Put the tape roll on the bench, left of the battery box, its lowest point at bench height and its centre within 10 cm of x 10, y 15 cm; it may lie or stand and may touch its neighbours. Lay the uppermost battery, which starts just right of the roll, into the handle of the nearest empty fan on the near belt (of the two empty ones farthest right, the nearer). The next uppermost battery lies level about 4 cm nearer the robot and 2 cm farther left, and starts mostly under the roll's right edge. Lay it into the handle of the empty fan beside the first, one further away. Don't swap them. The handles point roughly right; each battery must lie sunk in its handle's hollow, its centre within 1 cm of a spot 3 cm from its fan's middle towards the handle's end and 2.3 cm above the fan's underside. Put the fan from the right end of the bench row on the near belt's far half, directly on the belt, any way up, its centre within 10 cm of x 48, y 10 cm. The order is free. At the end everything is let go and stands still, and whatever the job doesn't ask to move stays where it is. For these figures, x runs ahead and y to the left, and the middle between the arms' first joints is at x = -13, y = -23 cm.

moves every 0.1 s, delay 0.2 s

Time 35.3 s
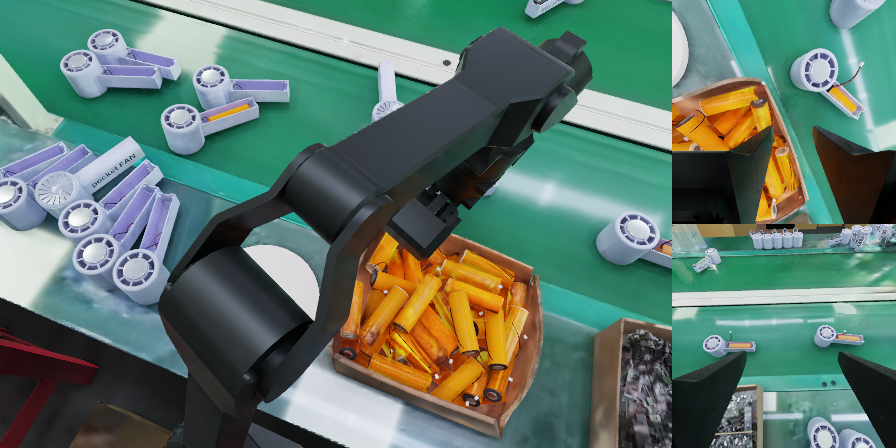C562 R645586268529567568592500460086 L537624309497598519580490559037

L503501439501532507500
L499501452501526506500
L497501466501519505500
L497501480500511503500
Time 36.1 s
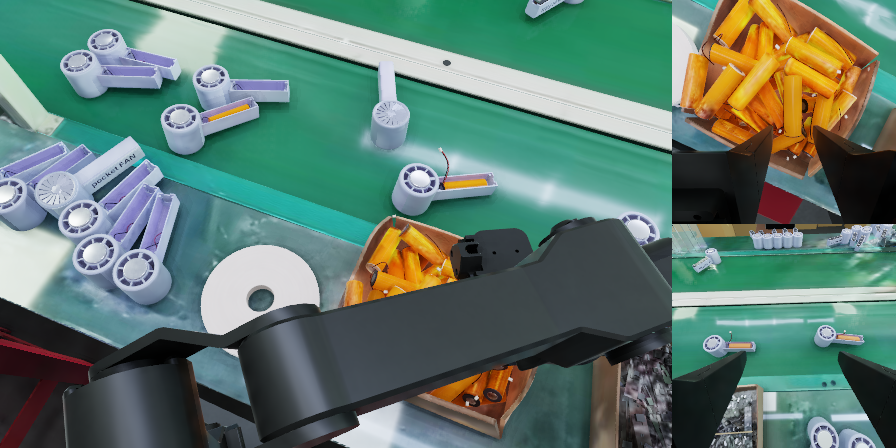C562 R645586268529567568592500460086 L537624278496597522600502508037

hold
L501506500
L502511500
L501515500
L501515500
L501514500
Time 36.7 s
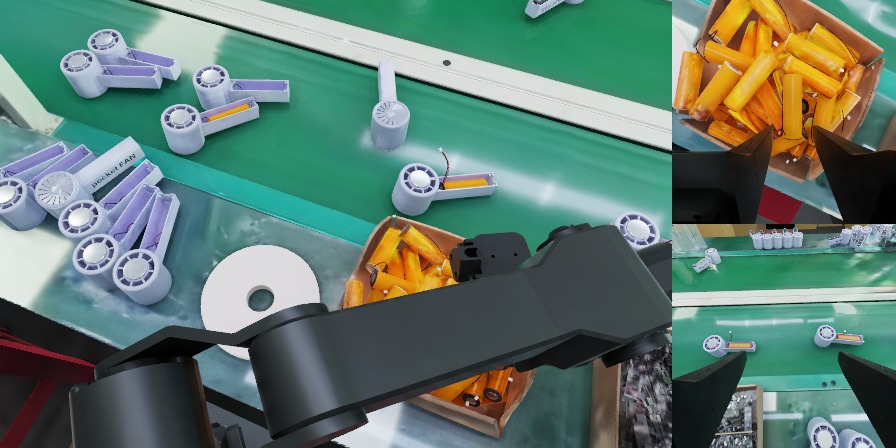C562 R645586268529567568592500460086 L537628278496597522600502507037

L500513500
L500508500
L500506500
L500506500
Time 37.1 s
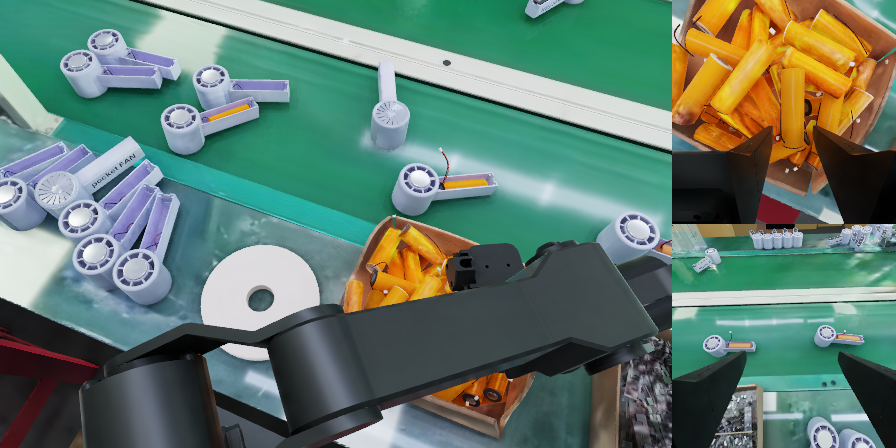C562 R645586268529567568592500460086 L538633278496597522600502507037

L500505500500500500495
L500502500500499500495
L500501500500500500492
L500500500500500500492
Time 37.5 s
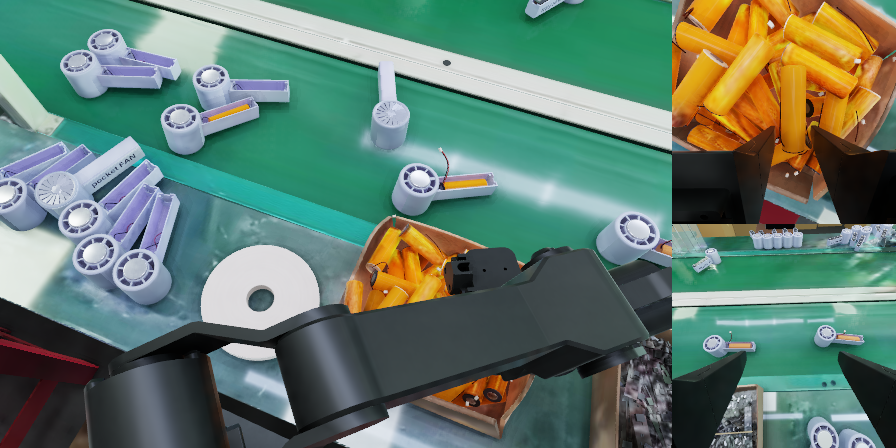C562 R645586268529567568592500460086 L538634278496597522600502507030

L500500500500500500492
L500500500500500499492
L500500500500500500492
L500500500500500500493
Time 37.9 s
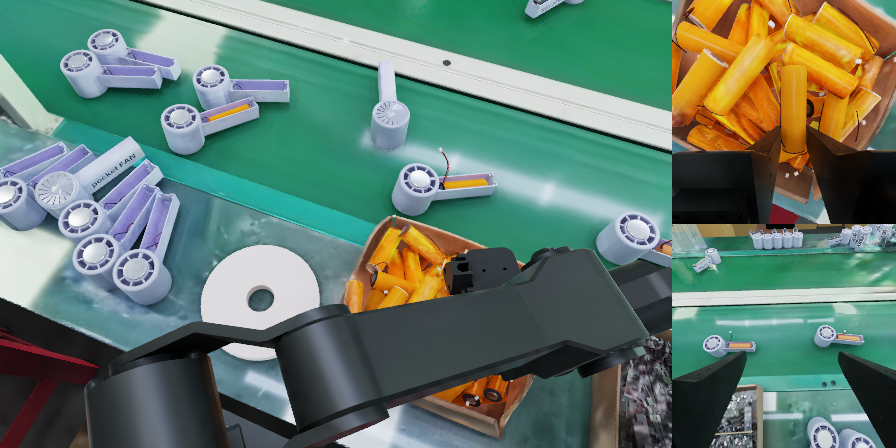C562 R645586268529567568592500460086 L537634278496597522600502508017

L500500500500500500495
L500500500500500500495
L500495500500500500506
L500490500
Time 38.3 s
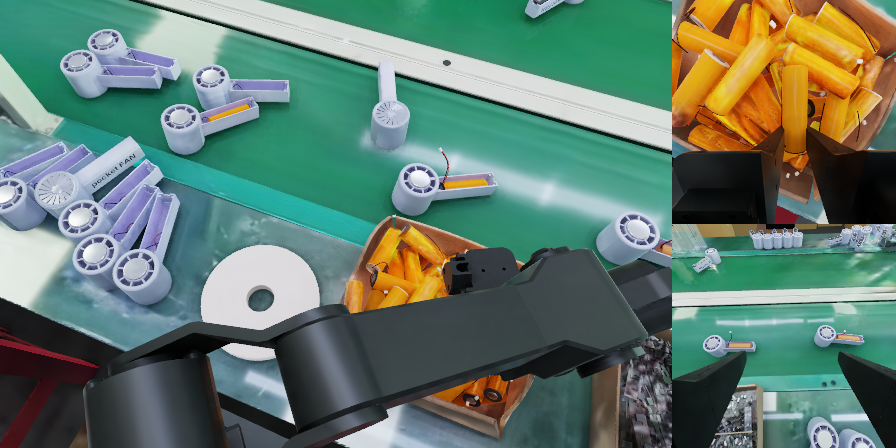C562 R645586268529567568592500460086 L537634278496597522600502508016

L501487500
L500487500
L500487500
L500487500
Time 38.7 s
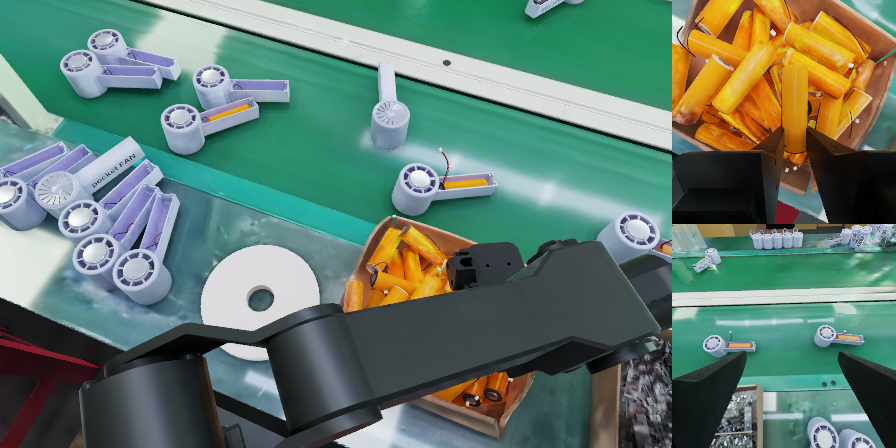C562 R645586268529567568592500460086 L538630278496597522600502508016

L500488500
L499488500
L500492500
L500497500
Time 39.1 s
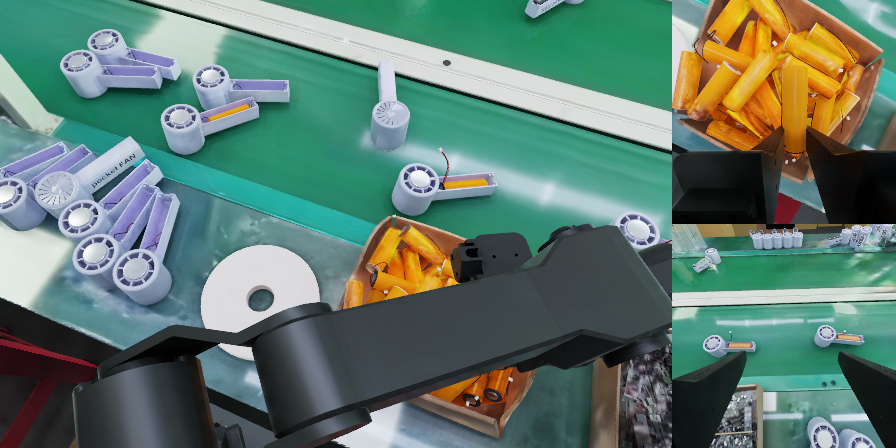C562 R645586268529567568592500460086 L538625278496597522600502508016

hold
hold
L501500503500499500500
L503499512499494498500
L506499526499489496500
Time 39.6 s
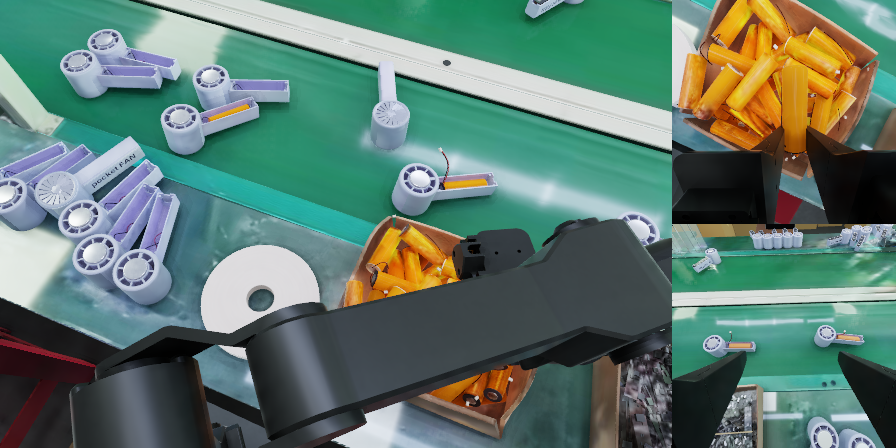C562 R645586268529567568592500460086 L538625279496597522600502508016

L507499541499483493500
L506500554499478492500
L502501566499474490500
L495501578500471489500
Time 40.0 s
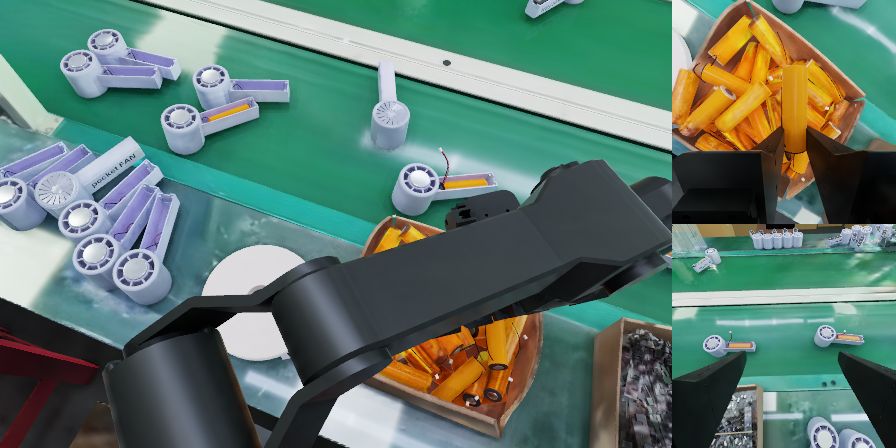C562 R645586268529567568592500460086 L541625297500598520594493534016

L484502588501469488500
L472504594501468488500
L458505596502467487500
L445506594503467487500
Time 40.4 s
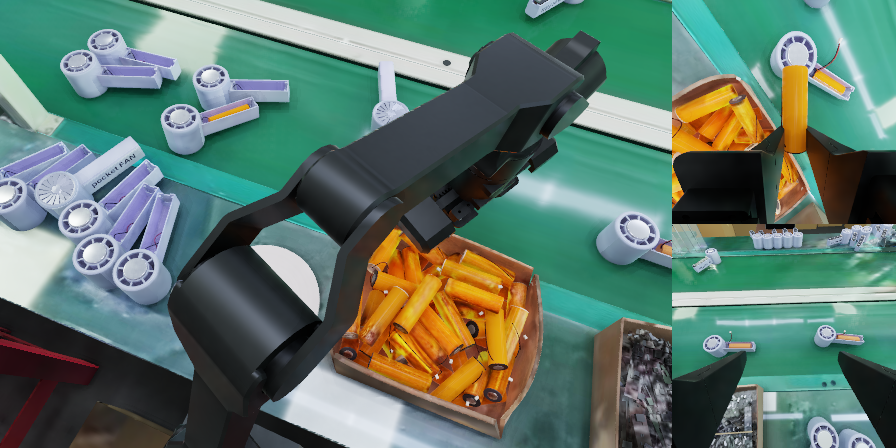C562 R645586268529567568592500460086 L534626333507597522568479570016

L433506590504467488500
L424507581505469489500
L419508570505471490500
L418508558505474491500
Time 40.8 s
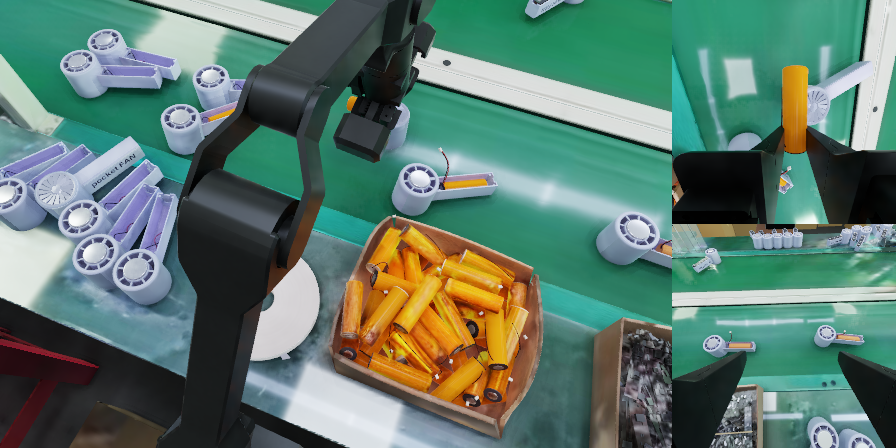C562 R645586268529567568592500460086 L511629365509595530531468590016

L424508545505478492500
L436506533504482494500
L451505522503487496500
L472502512502493497500
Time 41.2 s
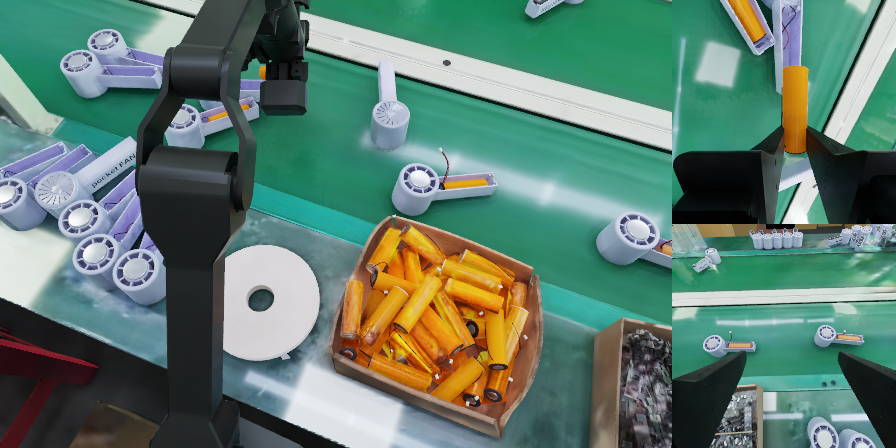C562 R645586268529567568592500460086 L480633385508592539497461592016

L489501504501497499500
hold
hold
hold
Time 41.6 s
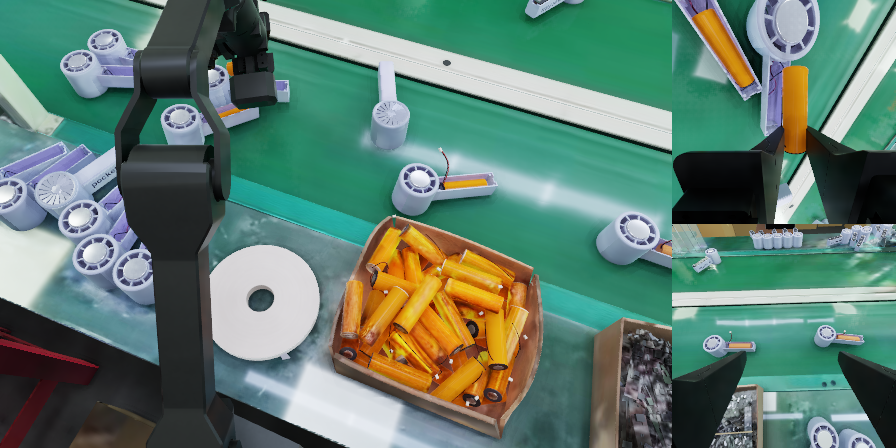C562 R645586268529567568592500460086 L473634388508591541490460591016

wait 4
L500504500499500500508
L501507501498500500500
L499509501
L500509501499499500500
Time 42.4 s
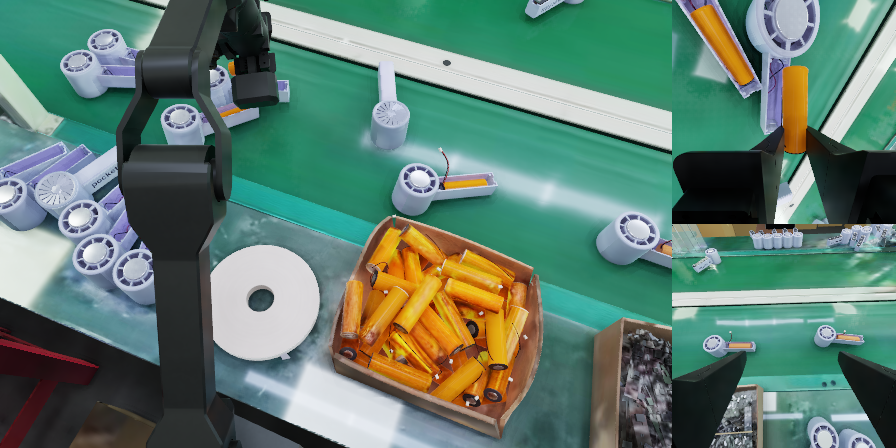C562 R645586268529567568592500460086 L473635389508591540490460591016

L500509500
L500506500499499500500
L499507500
L499504501
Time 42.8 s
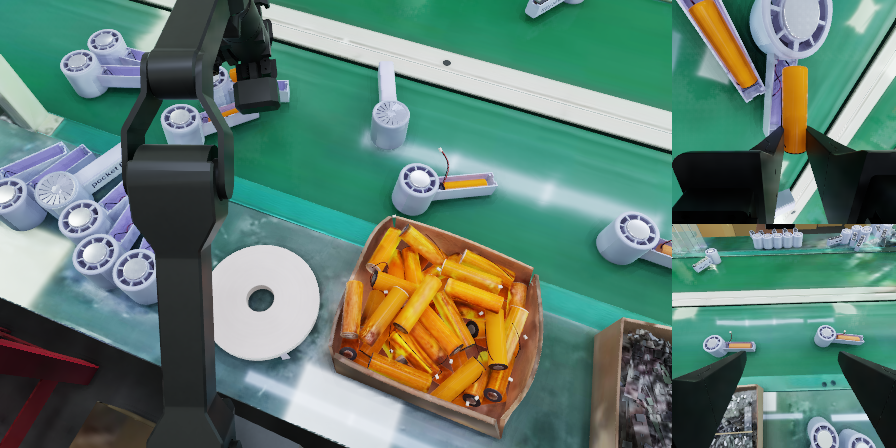C562 R645586268529567568592500460086 L473638389507592539489462592016

L499505500
L500506500499500500500
L500506500
L500505500
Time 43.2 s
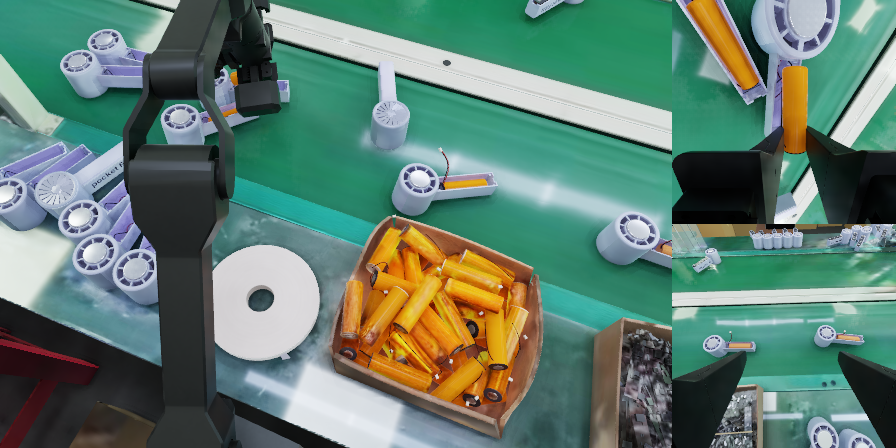C562 R645586268529567568592500460086 L473639389507592539489462592016

L500506500499500500500
L500506500
L500504500
L500505500
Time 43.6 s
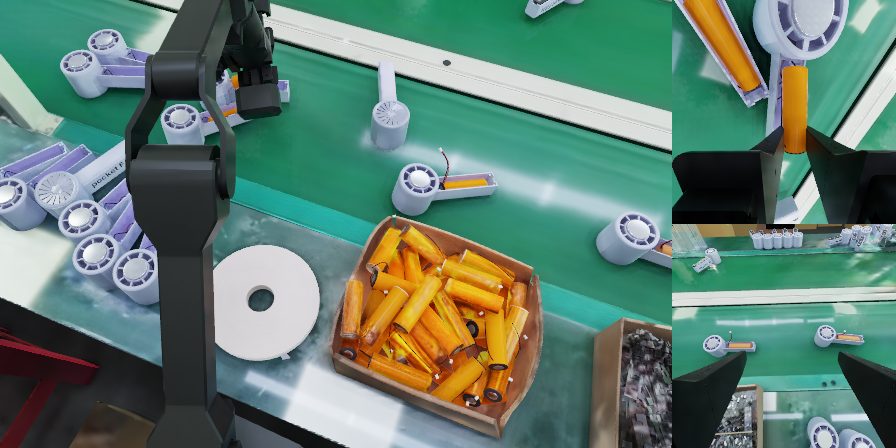C562 R645586268529567568592500460086 L473641389507592538489463592016

L500506500
L500505500
L500503500
hold
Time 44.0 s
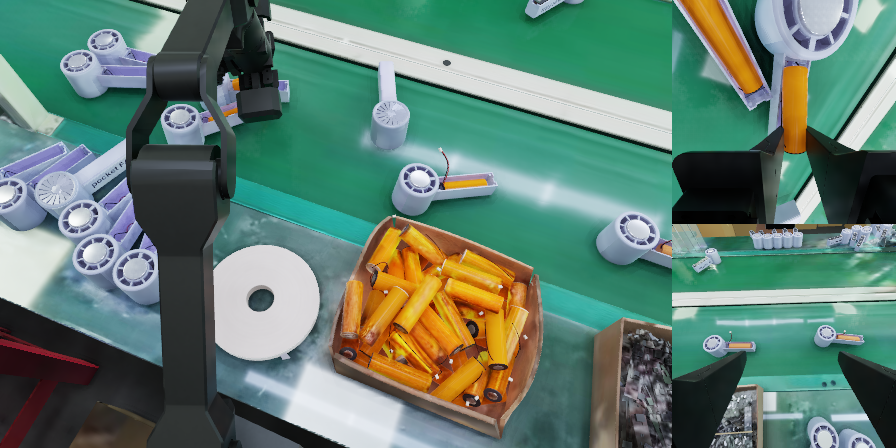C562 R645586268529567568592500460086 L473643388507592537489463592016

hold
hold
hold
L500501500499500500514
L500501500499500500510
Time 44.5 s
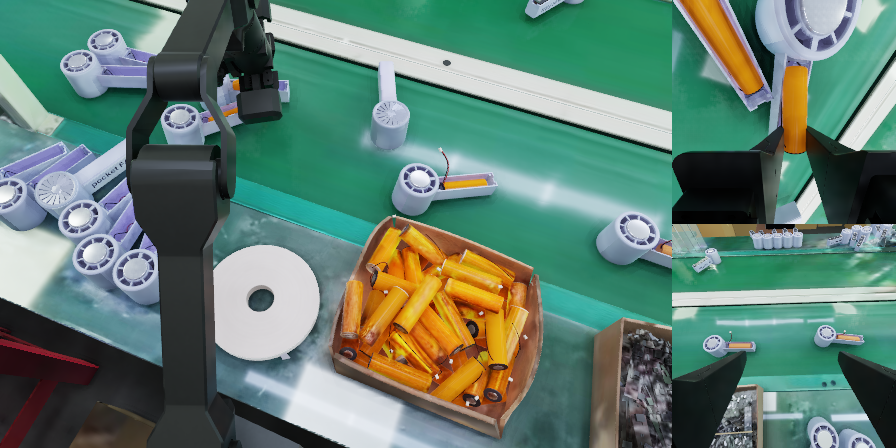C562 R645586268529567568592500460086 L473643389507592538489463592016

hold
hold
hold
hold
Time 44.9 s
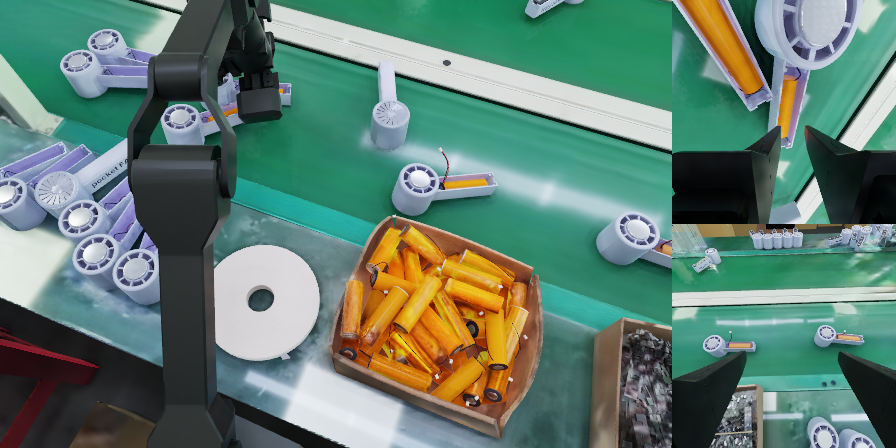C562 R645586268529567568592500460086 L473643389507593537489464593026

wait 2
L500494499
L500488500501500500500
L500490500
L499490498501500500509
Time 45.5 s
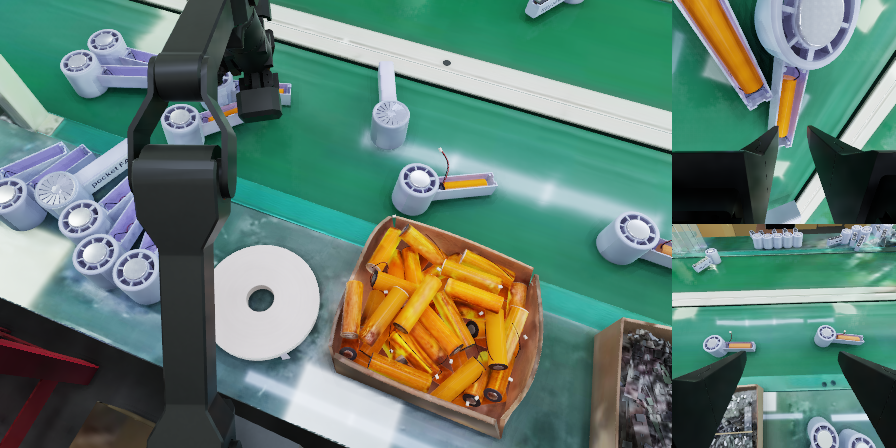C562 R645586268529567568592500460086 L473641388507593537489464593026

L498488496501500500509
L498491497
L498492497500500500510
L497490495499500500511
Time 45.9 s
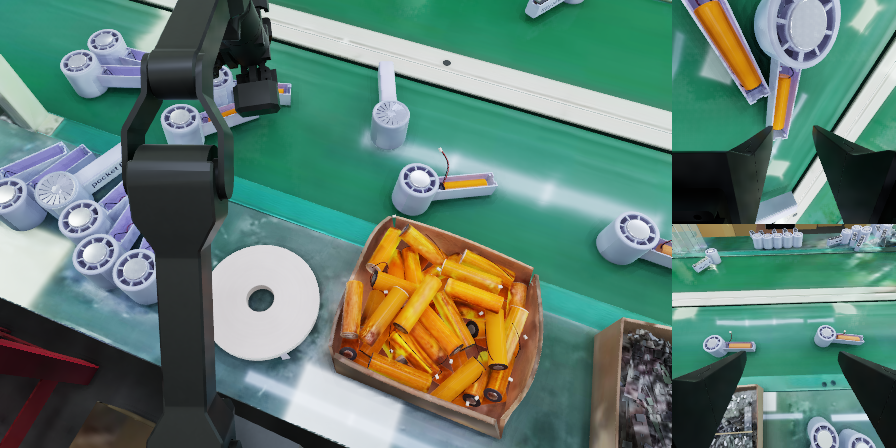C562 R645586268529567568592500460086 L473637388507592539489462592035

L498492496499500500505
L498490496500501500510
L497489494500500500512
L498492495500500500504
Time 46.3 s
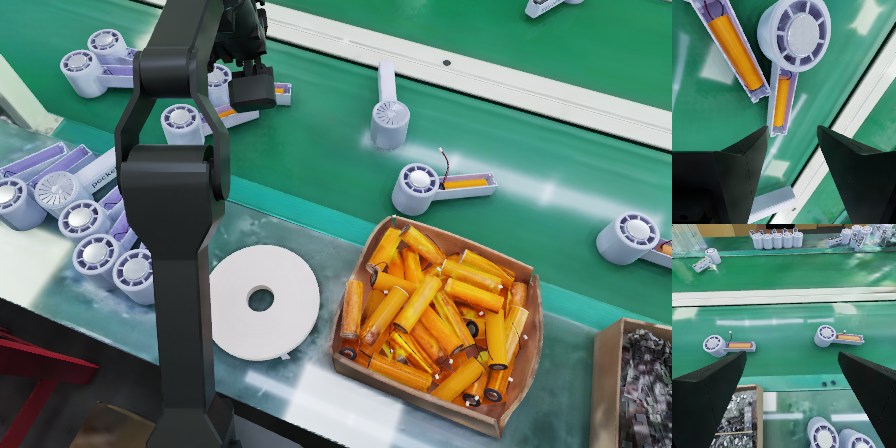C562 R645586268529567568592500460086 L472634386507592538489463592053

L498492496499500500509
L497491495499500500513
L498492496500500500505
L499498498
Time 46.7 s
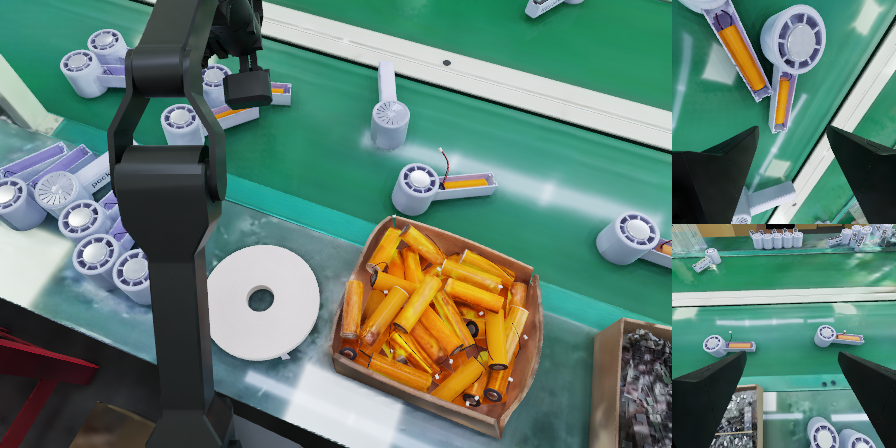C562 R645586268529567568592500460086 L471630384507593537489464593071

hold
hold
hold
hold
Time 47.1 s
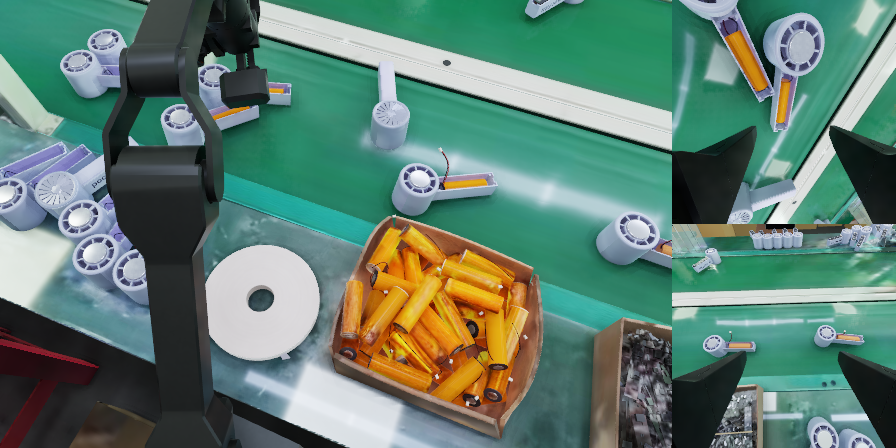C562 R645586268529567568592500460086 L470630384506593537489464593068

hold
hold
hold
hold
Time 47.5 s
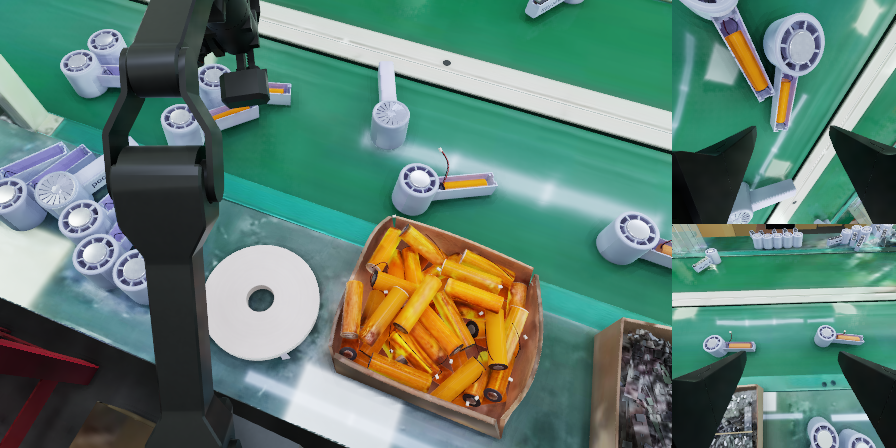C562 R645586268529567568592500460086 L470630384506593537489464593068

hold
hold
hold
hold
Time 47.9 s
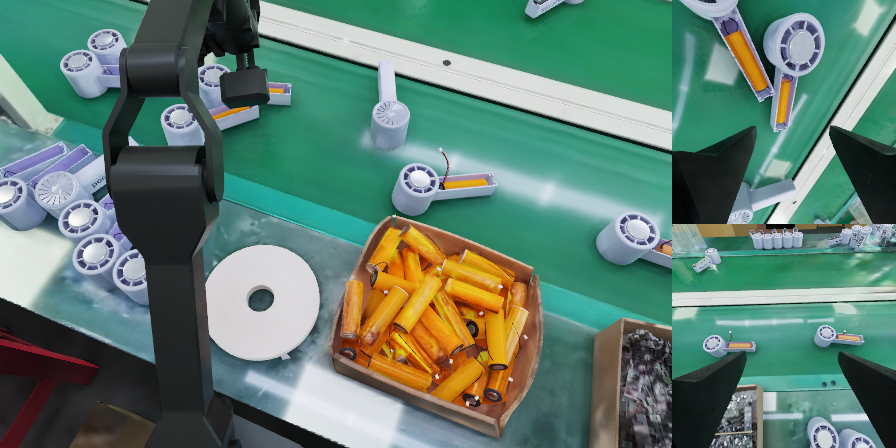C562 R645586268529567568592500460086 L470630384507593537489464593068

hold
hold
hold
hold
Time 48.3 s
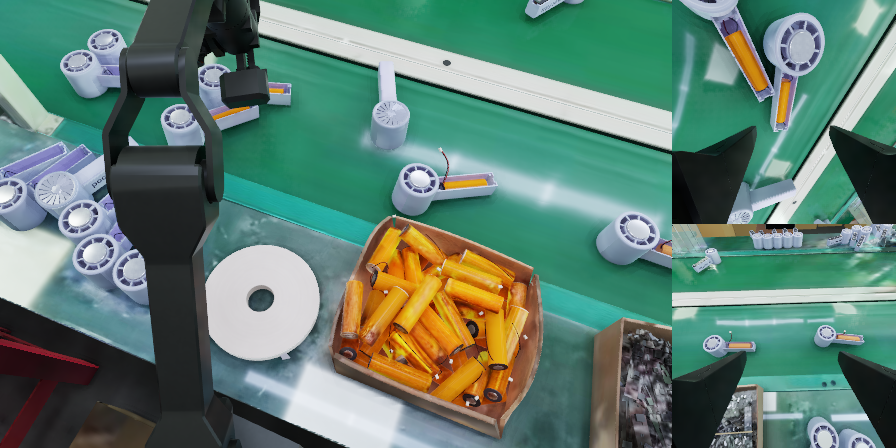C562 R645586268529567568592500460086 L470630384507593537489464593068

done
